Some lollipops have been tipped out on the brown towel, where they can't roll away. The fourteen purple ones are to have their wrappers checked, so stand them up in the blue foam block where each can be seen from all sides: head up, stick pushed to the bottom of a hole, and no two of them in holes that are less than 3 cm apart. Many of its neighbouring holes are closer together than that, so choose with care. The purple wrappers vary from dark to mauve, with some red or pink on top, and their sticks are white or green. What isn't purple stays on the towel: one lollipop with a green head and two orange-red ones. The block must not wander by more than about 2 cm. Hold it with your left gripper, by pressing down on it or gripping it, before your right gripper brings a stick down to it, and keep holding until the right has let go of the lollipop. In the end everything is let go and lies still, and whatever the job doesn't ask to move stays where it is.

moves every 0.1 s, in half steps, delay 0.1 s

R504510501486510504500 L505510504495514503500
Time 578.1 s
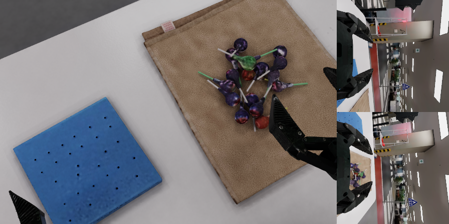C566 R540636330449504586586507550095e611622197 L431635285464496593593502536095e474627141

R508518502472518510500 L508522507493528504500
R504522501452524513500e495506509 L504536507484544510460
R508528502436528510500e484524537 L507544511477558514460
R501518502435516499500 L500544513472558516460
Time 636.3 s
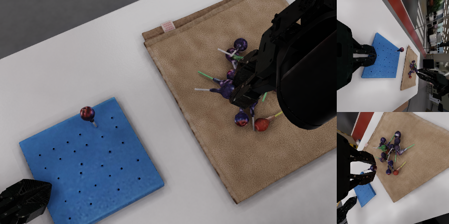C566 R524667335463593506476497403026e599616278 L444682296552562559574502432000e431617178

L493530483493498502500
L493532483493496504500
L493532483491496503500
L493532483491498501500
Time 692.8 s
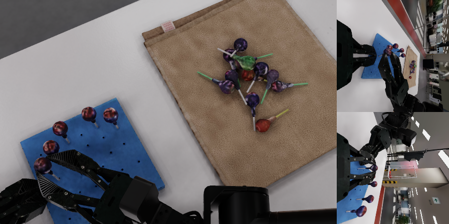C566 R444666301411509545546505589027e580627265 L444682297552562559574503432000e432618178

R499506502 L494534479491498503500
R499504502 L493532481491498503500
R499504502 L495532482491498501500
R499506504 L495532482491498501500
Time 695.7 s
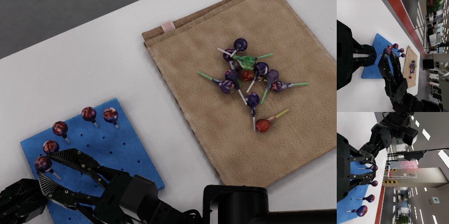C566 R444667302411509545546505589027e579627264 L444682297552562559574502432000e432618178

R498506499 L495532482493498502500
R498506501 L495532482493498502500
R498506501 L495532482493498502500
R498504501 L494532479491498501500
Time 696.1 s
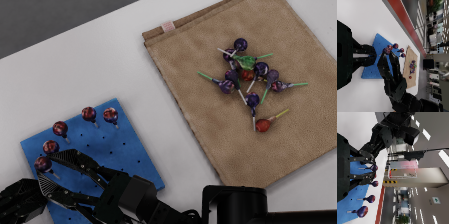C566 R443668302411509545546505589027e578627264 L444682297552562559574503432000e432618178

R498500501 L494534479491498501500
Re497496510 L493534481491496501500
Re497496510 L493532481491496501500
L496532480491498501500
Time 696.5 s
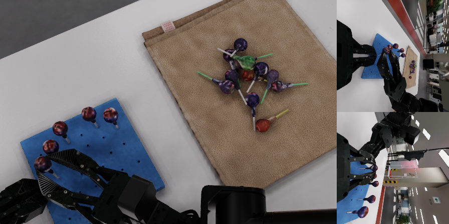C566 R443668302411509545546505589027e577627264 L444682297552562559574502432000e432618178

L496532480493498504500
L495532482493498504500
L493534481491498501500
L494534479491498501500
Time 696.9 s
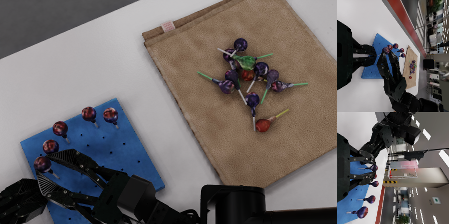C566 R443668302411509545546505589027e577627265 L444682297552562559574503432000e432618178

L493532481491498501500
L495532482491496501500
R505500497 L494534479491496501500
R510502495 L496532480493498502500
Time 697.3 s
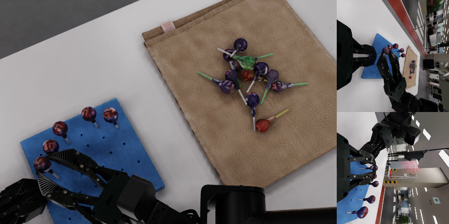C566 R443668302411509545546505589027e577627265 L444682297552562559574502433000e432618178

R510504495 L495532482493498502500
R512506493 L495532482491498503500
R515508492 L494534479491498503500
R515510492 L494532479491498501500
